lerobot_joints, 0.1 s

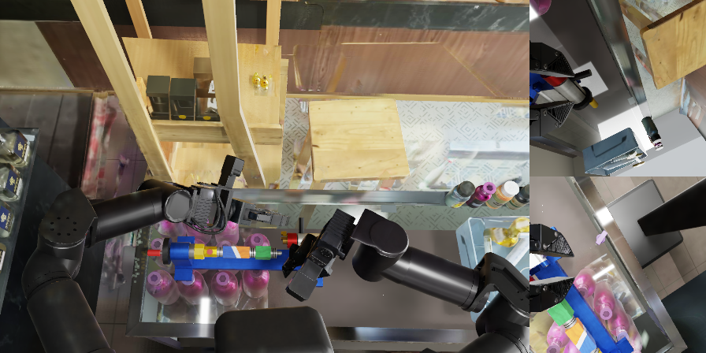R joints -54 -55 72 -129 14 10 81, 281 -78 181, -14 25 -96, 53 84 14, 27. L joints 97 145 66 -87 122 22 -10, 438 -46 135, 5 -80 -60, -45 -56 70, 33. Camera 52 12 1342, 39 -1 -92, 2 -100 2
{"right_j1.pos": -53.7, "right_j2.pos": -54.8, "right_j3.pos": 71.6, "right_j4.pos": -129.1, "right_j5.pos": 13.7, "right_j6.pos": 9.7, "right_j7.pos": 80.7, "right_grip.pos": 26, "left_j1.pos": 97.3, "left_j2.pos": 144.6, "left_j3.pos": 66.2, "left_j4.pos": -87.0, "left_j5.pos": 122.0, "left_j6.pos": 22.1, "left_j7.pos": -10.5, "left_grip.pos": 32}

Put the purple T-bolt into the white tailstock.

{"right_j1.pos": -54.9, "right_j2.pos": -56.2, "right_j3.pos": 75.3, "right_j4.pos": -134.5, "right_j5.pos": 22.4, "right_j6.pos": 0.0, "right_j7.pos": 81.6, "right_grip.pos": 26, "left_j1.pos": 102.8, "left_j2.pos": 149.5, "left_j3.pos": 66.7, "left_j4.pos": -76.3, "left_j5.pos": 128.2, "left_j6.pos": 23.0, "left_j7.pos": -14.8, "left_grip.pos": 31}
